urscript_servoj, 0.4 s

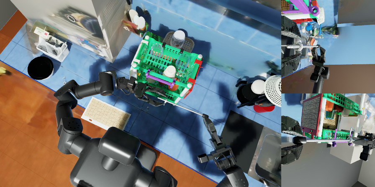R joints 15 -50 -35 -94 37 -68 -7, 412 -323 445, 62 77 16, -23 -2 97, 20. L joints -40 45 -40 -123 58 21 -30, 396 -86 447, 9 -100 -1, -100 -9 -4, 38. Camera 124 -81 1435, 24 12 -96, 46 -89 0
servoj([0.2692, -0.8705, -0.6116, -1.6469, 0.6429, -1.1912, -0.1147]) # right
rq_move(202) # right
servoj([-0.6926, 0.7852, -0.6985, -2.1460, 1.0179, 0.3687, -0.5277]) # left
rq_move(152) # left

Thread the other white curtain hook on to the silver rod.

rq_move(255) # right
servoj([-0.6301, 0.9027, -0.6360, -2.1660, 1.0608, 0.3054, -0.5927]) # left
rq_move(151) # left
